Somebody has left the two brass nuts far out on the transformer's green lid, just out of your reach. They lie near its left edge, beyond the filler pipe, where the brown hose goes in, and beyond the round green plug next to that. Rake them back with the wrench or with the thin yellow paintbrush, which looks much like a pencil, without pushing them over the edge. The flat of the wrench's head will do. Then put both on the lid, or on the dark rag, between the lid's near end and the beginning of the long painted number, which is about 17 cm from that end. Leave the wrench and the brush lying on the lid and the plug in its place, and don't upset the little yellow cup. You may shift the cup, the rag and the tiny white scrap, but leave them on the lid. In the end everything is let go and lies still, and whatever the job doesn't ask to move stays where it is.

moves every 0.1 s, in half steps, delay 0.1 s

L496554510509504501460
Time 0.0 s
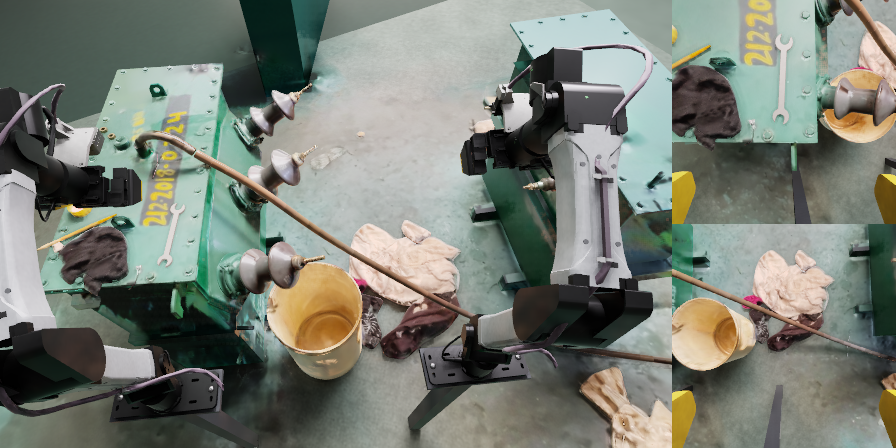C556 R573631370497588547600499509094 L398632354497589546600500507094

L493606519519508500460
L495642516520514498474
L500642512523518498492
L503638514525522497500
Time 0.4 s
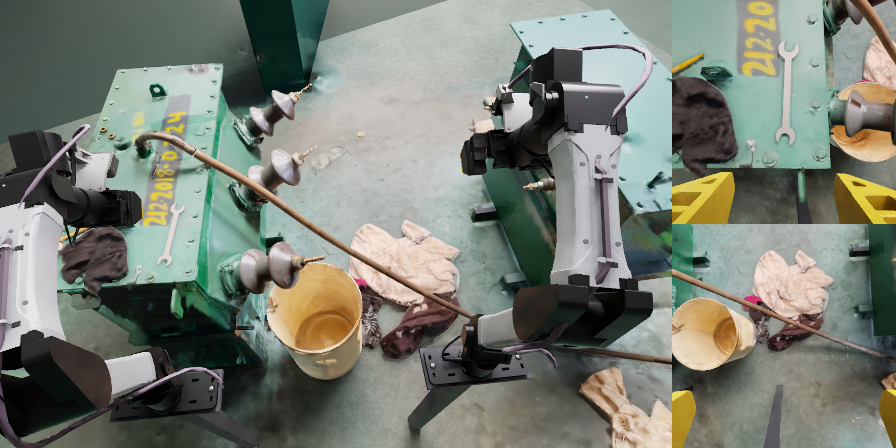C556 R573631370497588547600499509094 L395655359497583556600501504048

L505638515525524497500
L506640516525524494500
L508640517525524494500
L512618510516520494500
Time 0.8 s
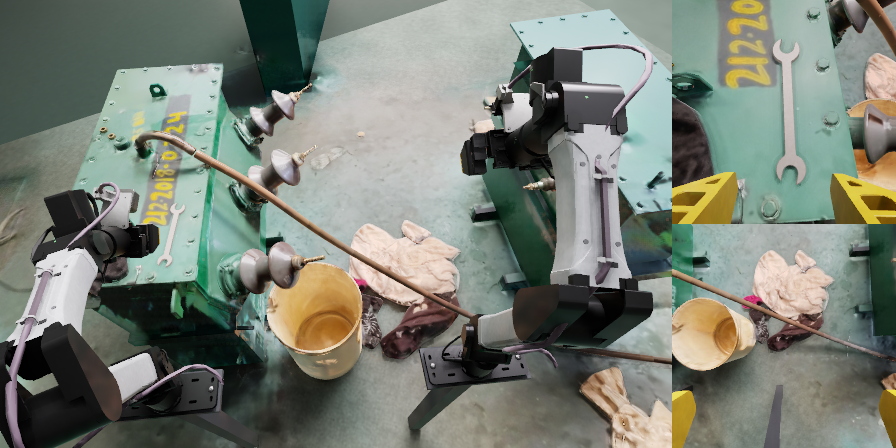C556 R573631370497588547600499509094 L393679363501572570600502496048

L517600499505516492500
L513566501506512494500
L508548503507508497500
L506538502504508498500
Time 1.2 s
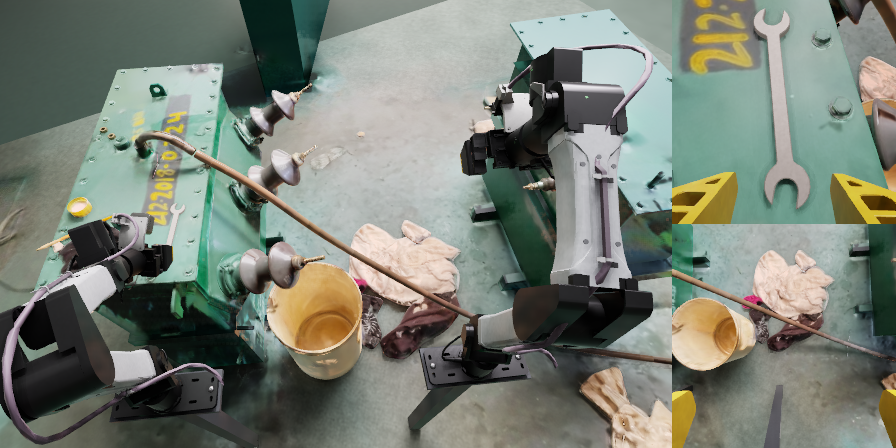C556 R573631370497588547600499509094 L394694363506570571600500492048

L504534500502506497500
L503518502504506498500
L503506502
L502496504506504499500
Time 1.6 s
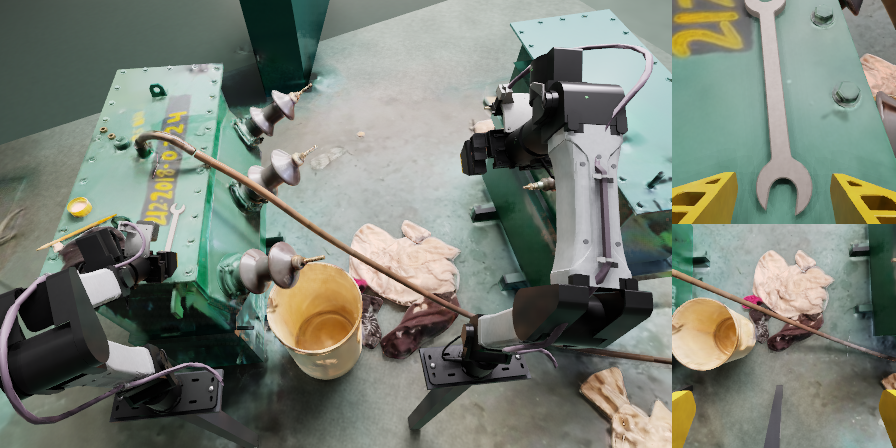C556 R573631370497588547600499509094 L394700363508570571600499491048

L502494504
L502494504
L502494504
L502494504
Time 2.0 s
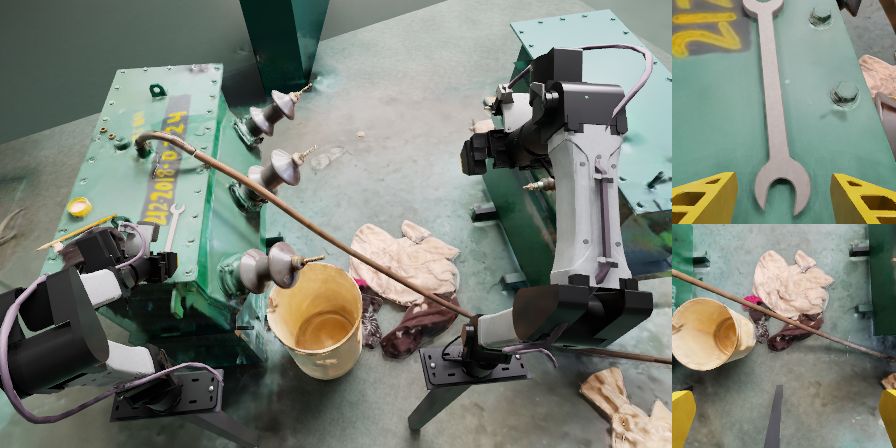C556 R573631370497588547600499509094 L395699363508569572600499490048

L501496503
hold
hold
hold
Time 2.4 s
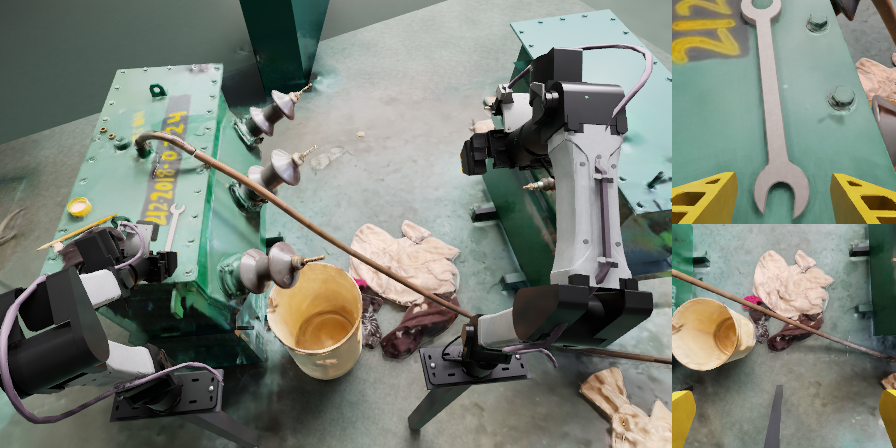C556 R573631370497588547600499509094 L395699363509568572599499489048

hold
L498512503
L497524505
L499536502
L502542497
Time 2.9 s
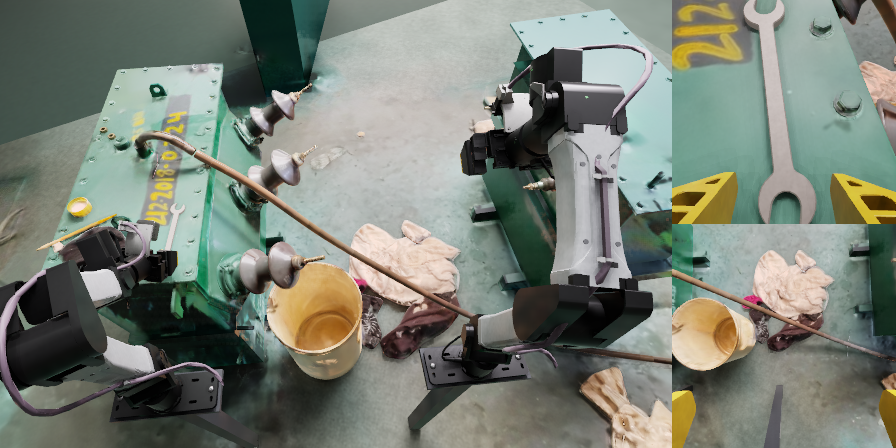C556 R573631370497588547600499509094 L394700365508567574599500489048

L502532497
L503526495
L502514497
L502510497
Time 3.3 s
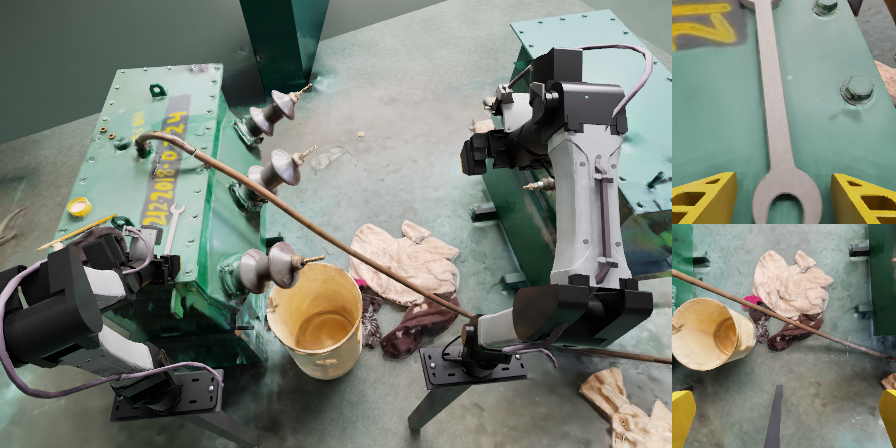C556 R573631370497588547600499509094 L394705365509567574599500489048

L503510495
L503510495
L504510493
L504510493
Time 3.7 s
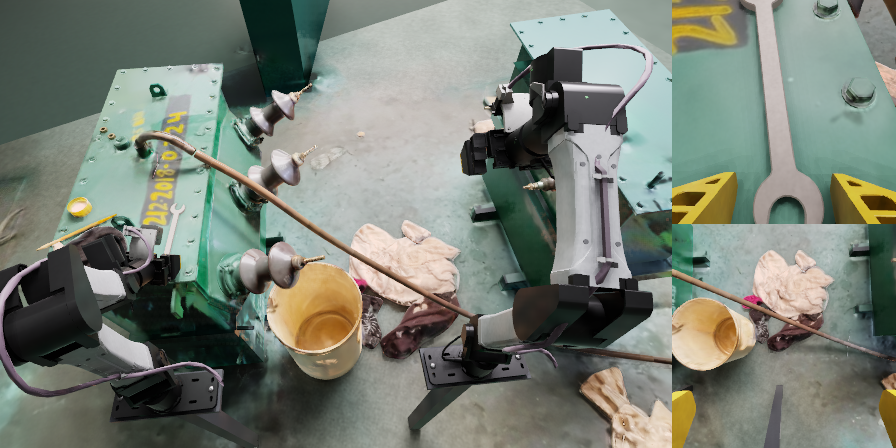C556 R573631370497588547600499509094 L394705365509567574599500489048

L502508494494500498495
L502508494494500498495
L503508495496500500495
L502506497496500500495
L502508494496500500495
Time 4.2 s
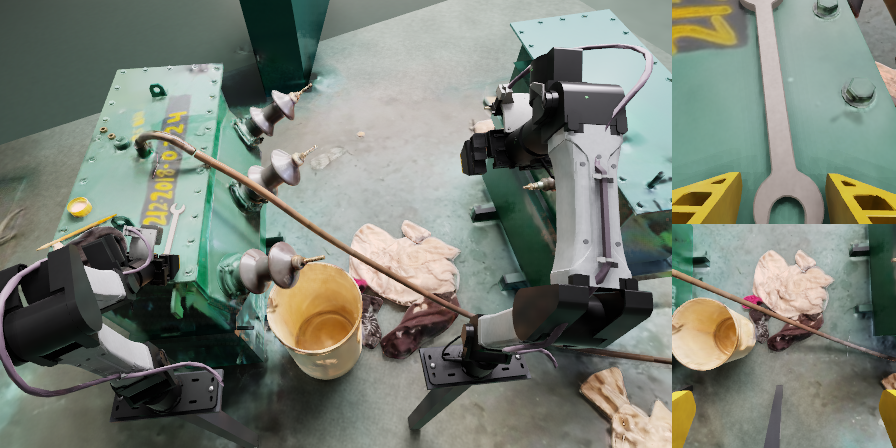C556 R573631370497588547600499509094 L394705365509567574599500489042

L502508494496500500495
L502508494496500500495
L502508494496500500495
L502508494496500500495
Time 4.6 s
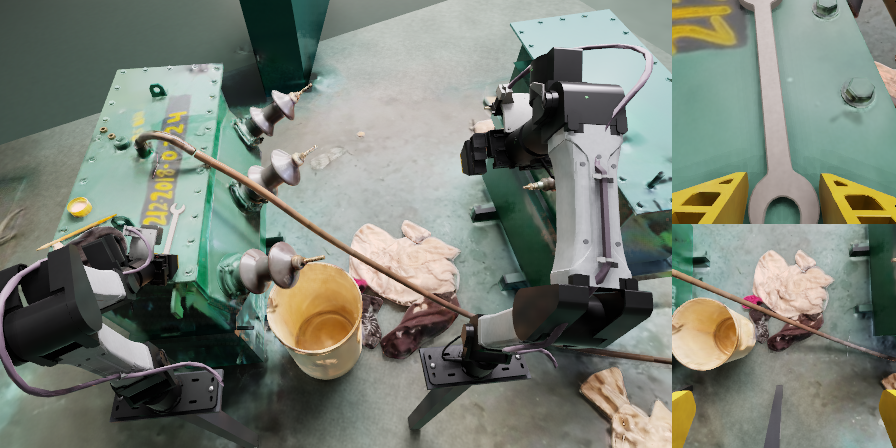C556 R573631370497588547600499509094 L394705365509567574599500488034

L502508494496500500495
L502508494496500500495
L502508494496500500495
L502480501506500499508
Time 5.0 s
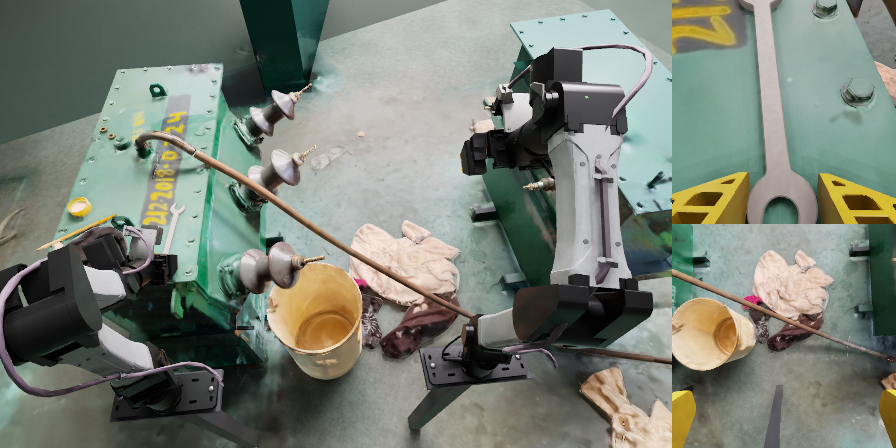C556 R573631370497588547600499509094 L394705365509567574599500488034

L502454504515500498500
L502434508527500496500
L500414519537500495500
L496394533550500496500
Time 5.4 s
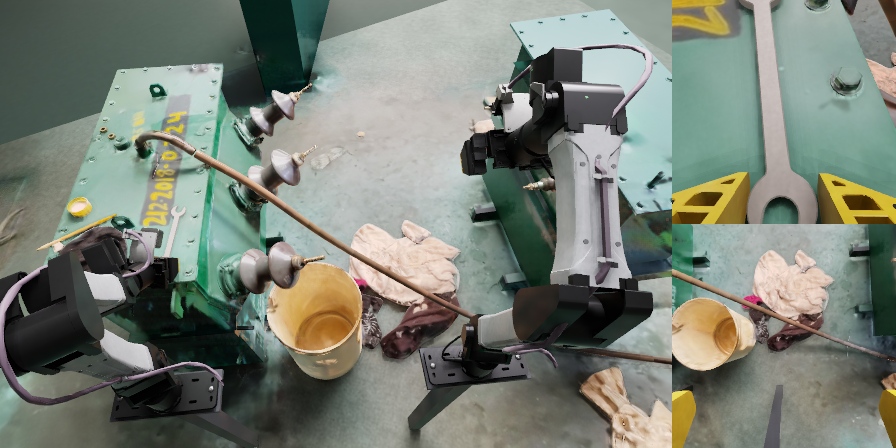C556 R573631370497588547600499509094 L395703362510566575599497489034

L497382538557502496500
L501408529543502496500
L503436518527504496500
L500450514520502498500
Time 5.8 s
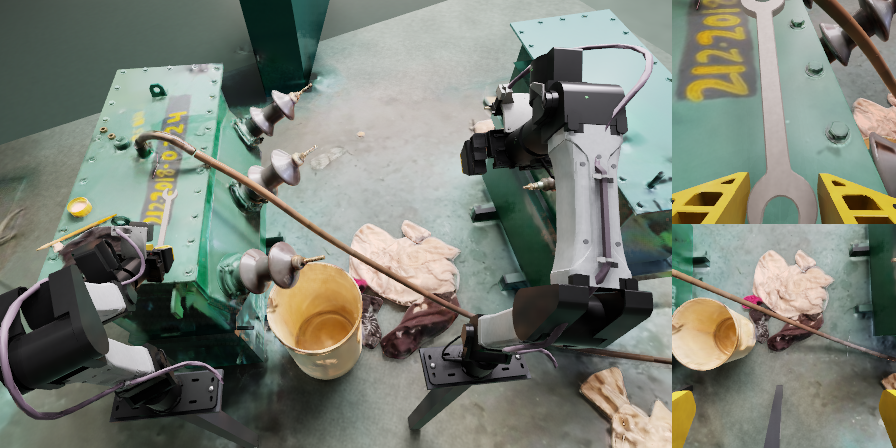C556 R573631370497588547600499509094 L395695366510552585599498490034

L496450517521502501500
L496450517519502503500
L495450518518502505500
L496458514514502504500
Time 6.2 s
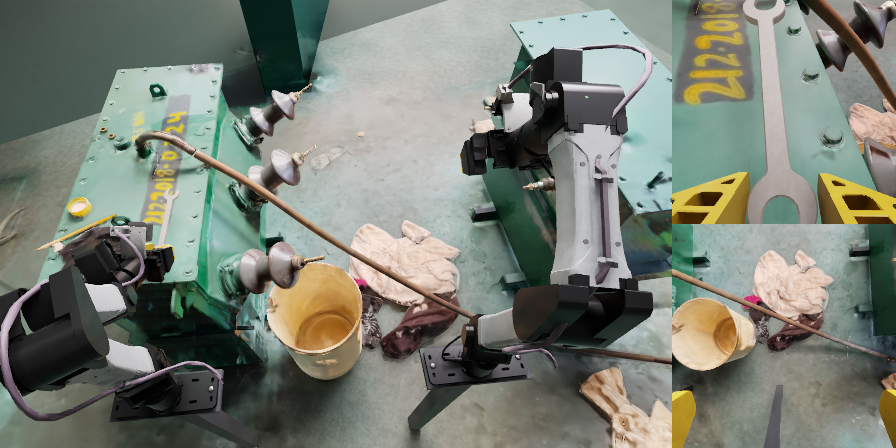C556 R573631370497588547600499509094 L395693366511549586599497490034

L495470511511502502500
L494480510508500503500
L495486508
L496490507
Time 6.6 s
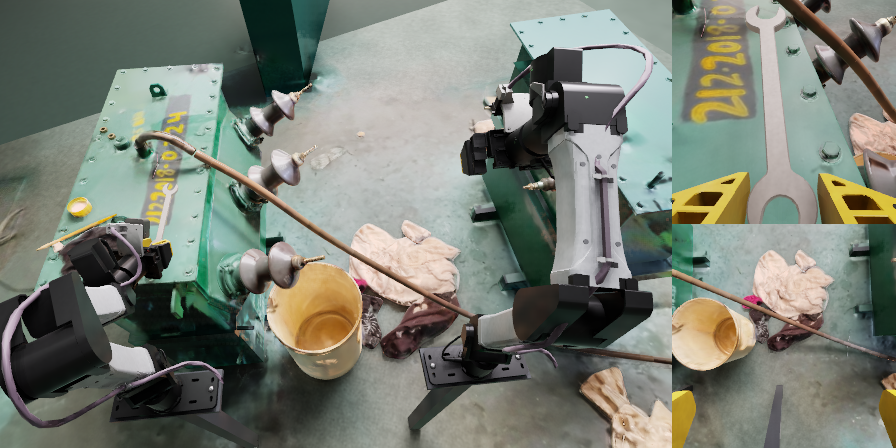C556 R573631370497588547600499509094 L395689367511545589599498489034

L497494505
L497494505
L497496505
L498496503
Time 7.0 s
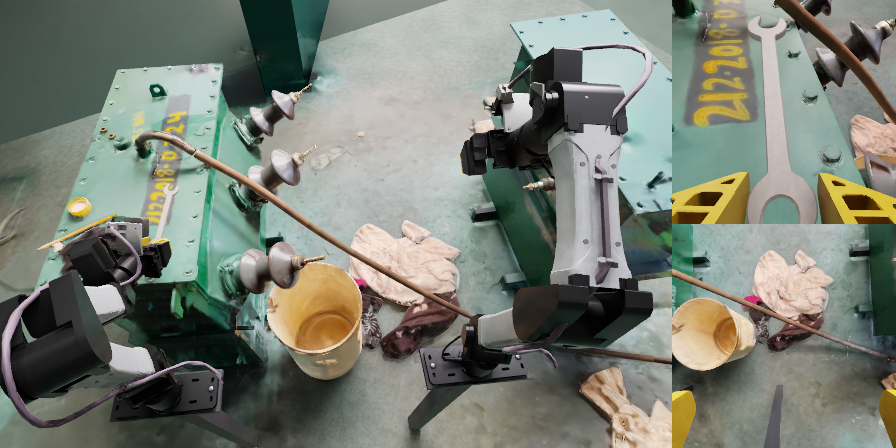C556 R573631370497588547600499509094 L395689367511545589599498489034

hold
hold
hold
hold
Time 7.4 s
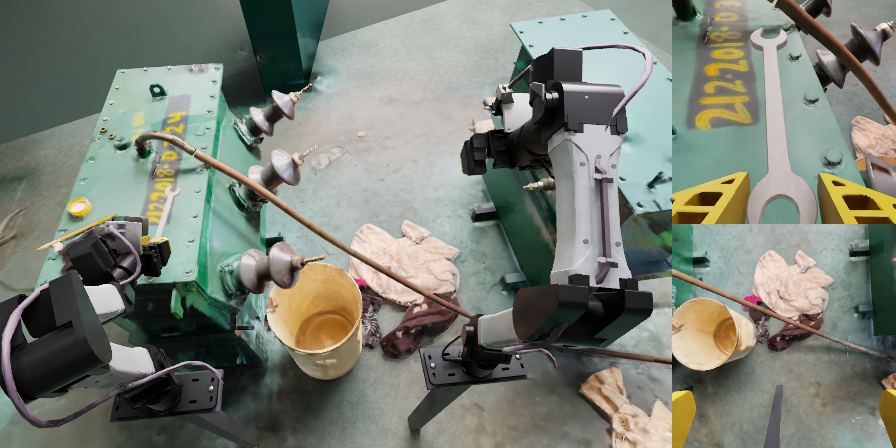C556 R573631370497588547600499509094 L395688368511544589599499489034

hold
hold
hold
hold
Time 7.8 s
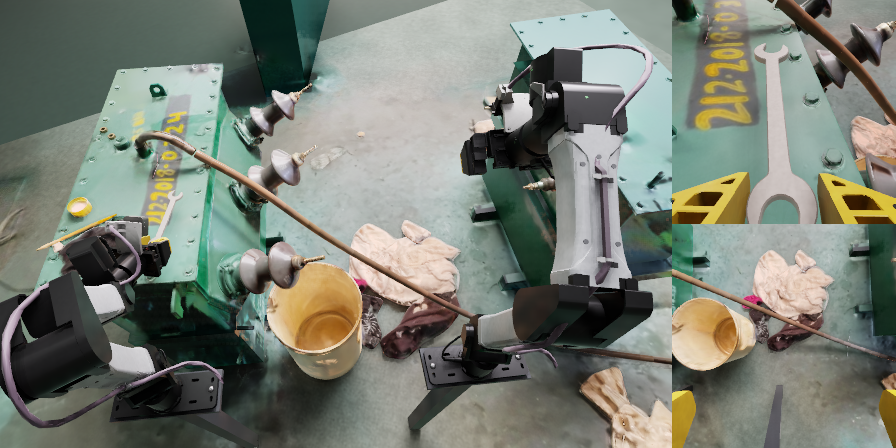C556 R573631370497588547600499509094 L395688368510544589599499489034

hold
hold
hold
hold
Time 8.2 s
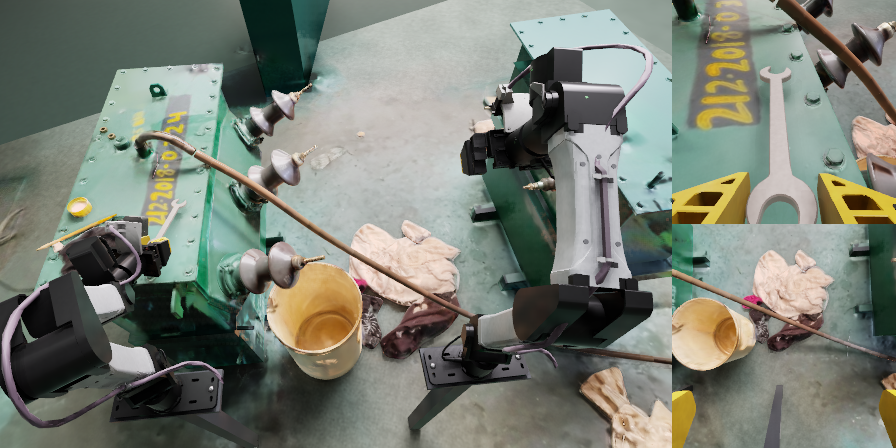C556 R573631370497588547600499509094 L394688368510544589599499489034

hold
hold
hold
hold
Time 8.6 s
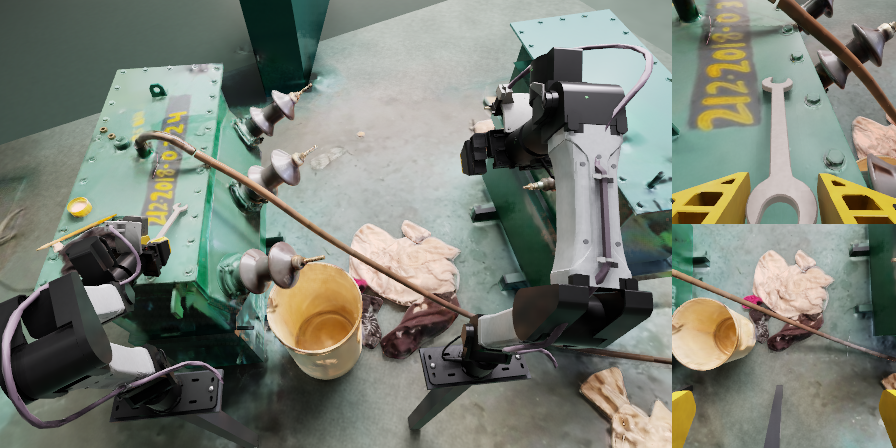C556 R573631370497588547600499509094 L394688368510544589599499489034

L500502500498502499490
hold
hold
L504504498
L503504499
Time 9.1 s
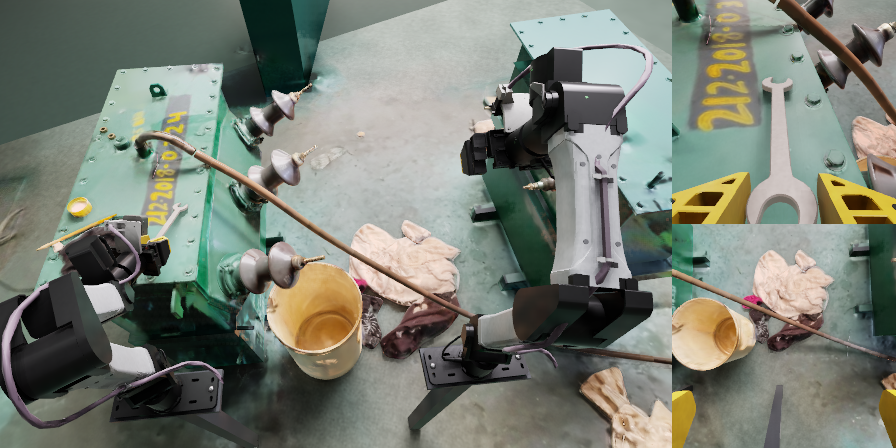C556 R573631370497588547600499509094 L394688368510544589599499489034

L478462519503496499490
L454422539506490499490
L414418561509484501490
L383428575512480503490
L368468577503480499490
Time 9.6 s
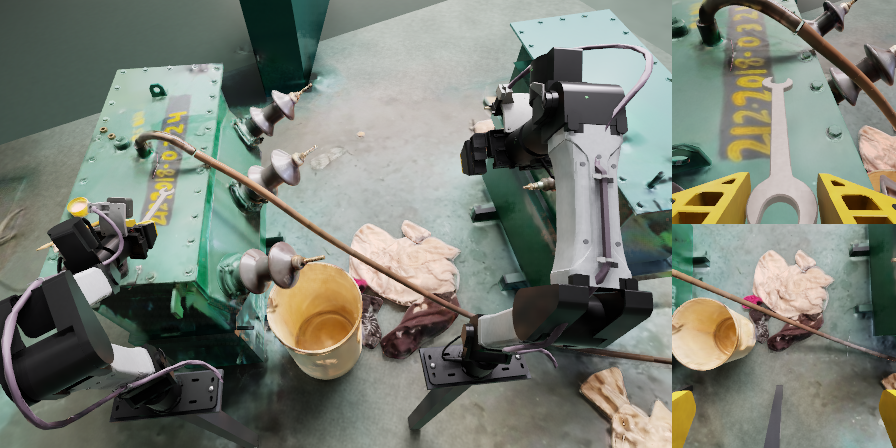C556 R573631370497588547600499509094 L385678376506542591600500494034

L370500574496482495490
L376506580496482495490
L378502588498482496490
L388500602495480497490
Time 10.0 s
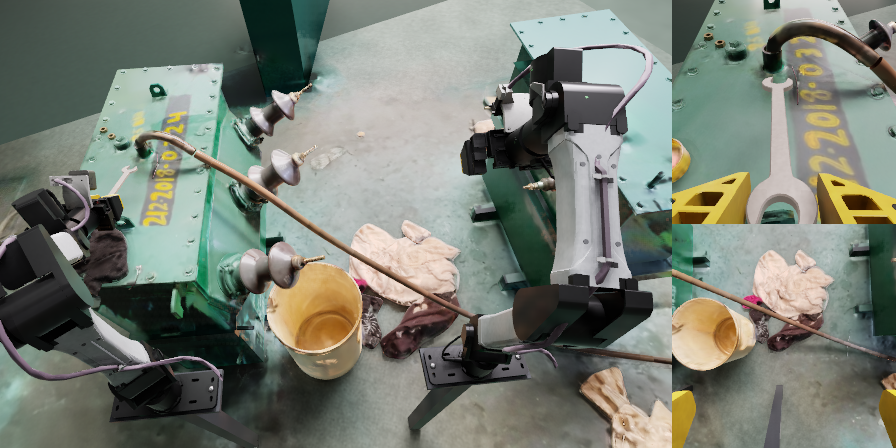C556 R573631370497588547600499509094 L364674390497542591600500504034

L396500612492476497490
L408498622489474498490
L422498630488472497490
L437504640488474497490
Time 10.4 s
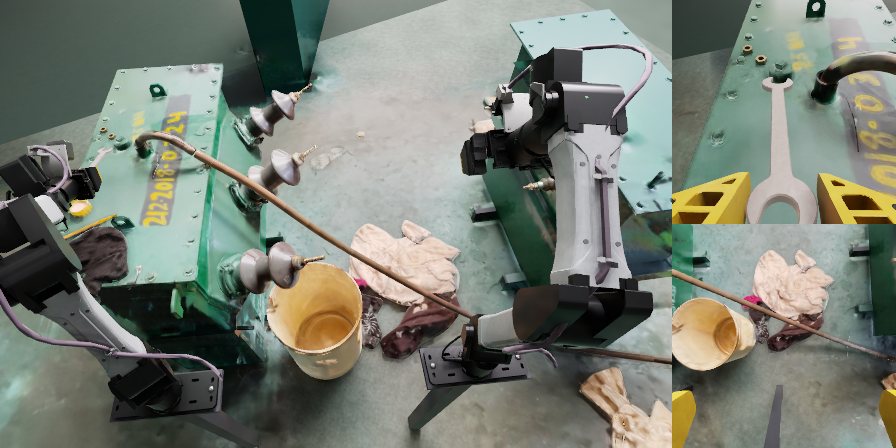C556 R573631370497588547600499509094 L346673409488546588599499514034

L441508645487474499490
L454522620489478498490
L467532593493484500490
L480536565493488500490
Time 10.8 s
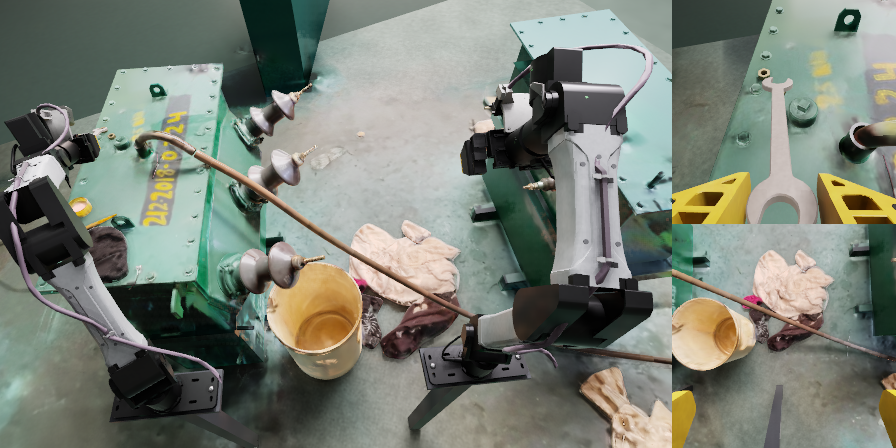C556 R573631370497588547600499509094 L338672431482551584598499522034

L486536555493490500490
L493532545496492500490
L496528540496494500490
L500526526496494500490
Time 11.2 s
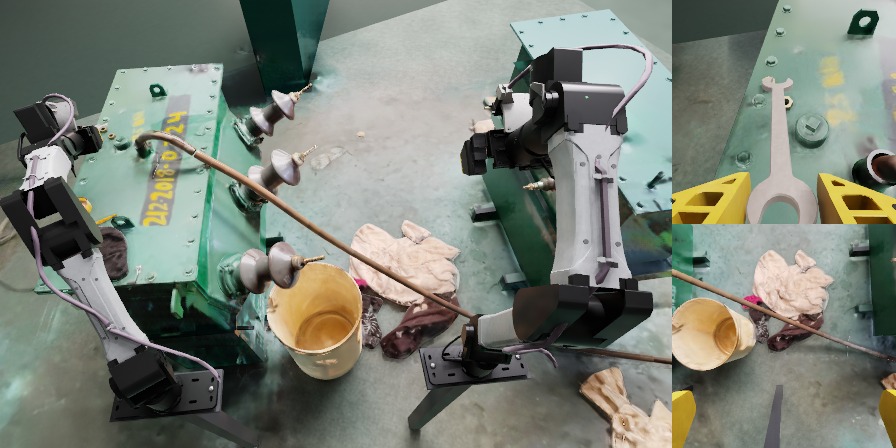C556 R573631370497588547600499509094 L335675439480553582597499525034

L501524517
L502522511
L502522508
L505526508
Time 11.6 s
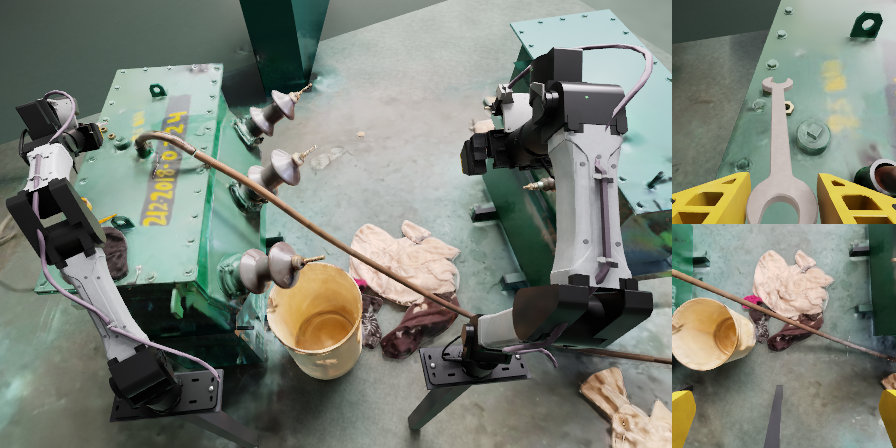C556 R573631370497588547600499509094 L334675441479553582597500525034

L505528508
L506524506
L502516504
hold
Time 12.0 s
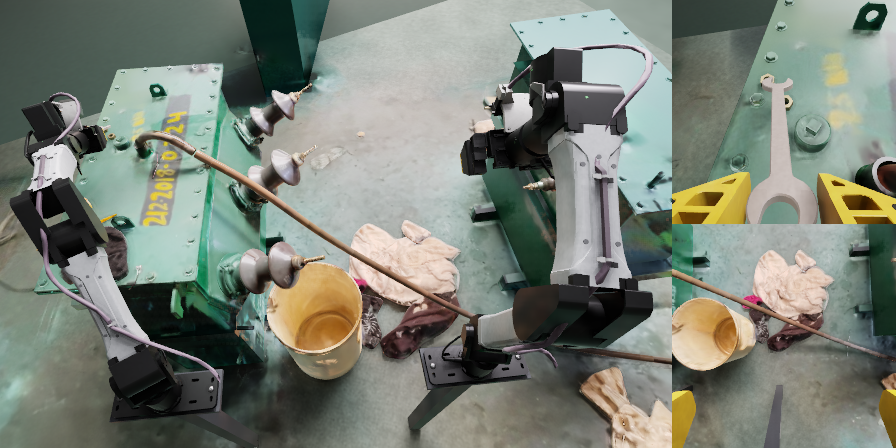C556 R573631370497588547600499509094 L335679442478555580596500527034

L497494501
L497494501
L497494501
hold
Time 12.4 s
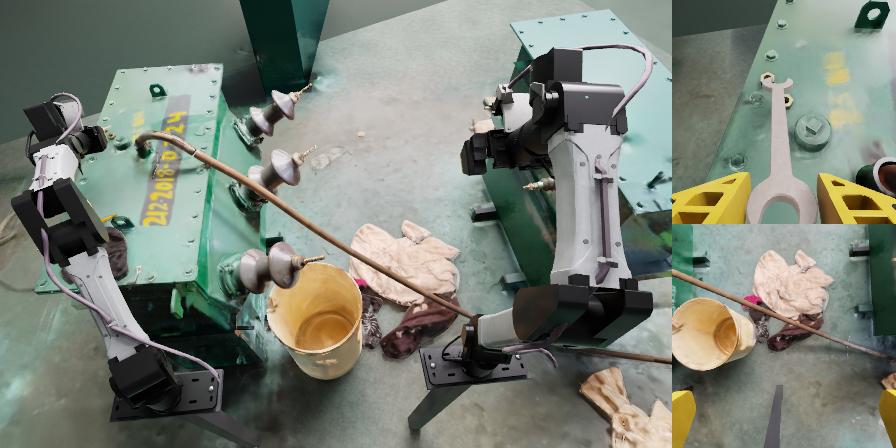C556 R573631370497588547600499509094 L335678442478555580596500527034

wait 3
L502514504
L507526507503500499490
L507542507
L513566501
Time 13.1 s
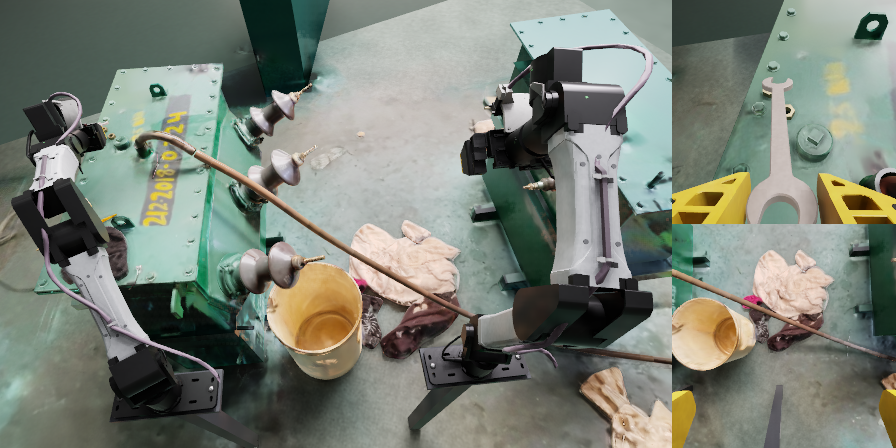C556 R573631370497588547600499509094 L334676444476550583596501527034

L516576494490500494490
L514574492489500495490
L513558491489500495490
L510542492493500496490
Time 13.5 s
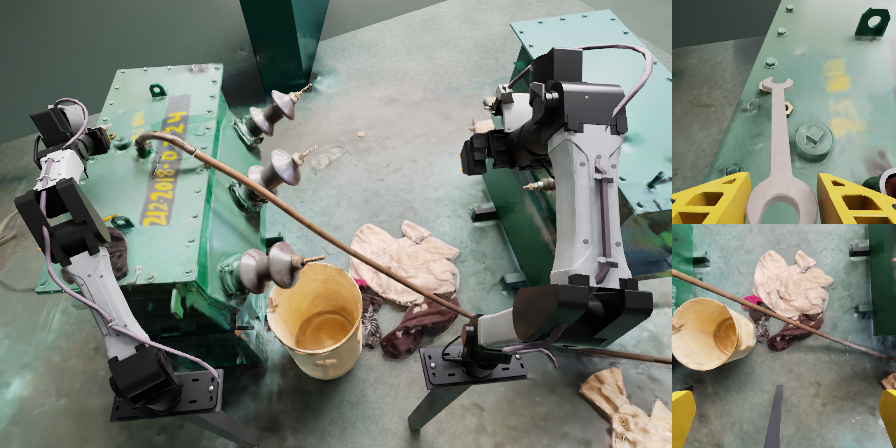C556 R573631370497588547600499509094 L335681444476551583596500527034

L507536481493502496490
L507536471493502496490
L504532446492504495490
L502518423490506496490
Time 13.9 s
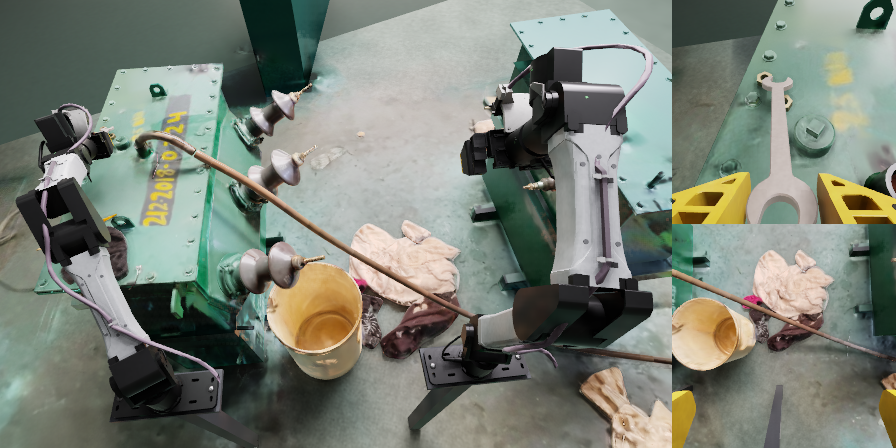C556 R573631370497588547600499509094 L336685443477551583596500527034

L502510392490510496490
L497500370492510497490
L509500359494512498490
L525500357494514498490
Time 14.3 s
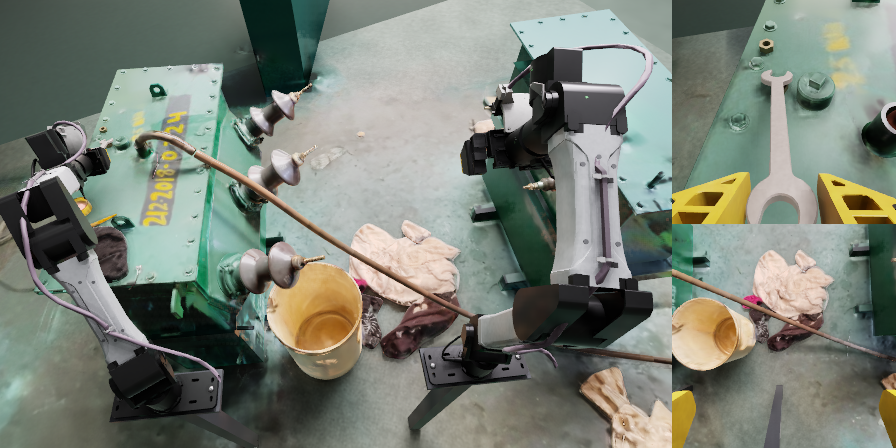C556 R573631370497588547600499509094 L336687427480553582597499524034

L541500360494516498490
L549500363494516498490
L549502370494516498490
L548502376494516498490
